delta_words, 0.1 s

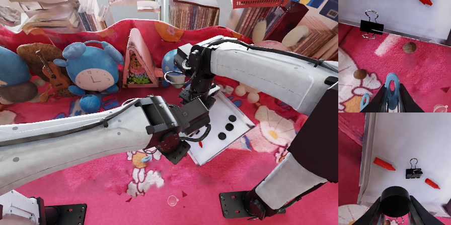R 103 453 266, 2 100 -5, 75 -4 -66, 30. L 27 466 134, 15 99 8, 71 -6 -70, 14. Camera 547, 3 86 50, 100 -4 0

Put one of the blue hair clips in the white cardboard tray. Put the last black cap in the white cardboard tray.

R right 29 up 7 away 16 tipaway 2 ccw 1 tipleft 1 close 30 L right 48 up 14 away 14 tipaway 3 cw 3 tipright 5 close 14
